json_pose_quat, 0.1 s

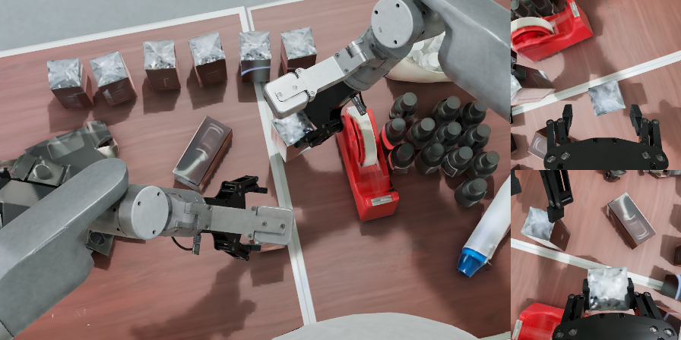R 428 -72 144, -18 54 -82, 95 32 0, 40. L 309 11 152, -1 -56 -83, -94 29 -18, 69. Camera 138 40 1253, 21 -4 -98, -18 -98 0
{"right": {"position": [0.428, -0.072, 0.144], "rotation": [0.242, -0.556, -0.776, -0.173], "gripper": 0.040}, "left": {"position": [0.309, 0.011, 0.152], "rotation": [0.174, 0.546, -0.784, 0.238], "gripper": 0.069}}

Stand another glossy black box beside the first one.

{"right": {"position": [0.421, -0.073, 0.150], "rotation": [0.241, -0.565, -0.769, -0.179], "gripper": 0.000}, "left": {"position": [0.317, 0.018, 0.159], "rotation": [0.138, 0.482, -0.833, 0.233]}}
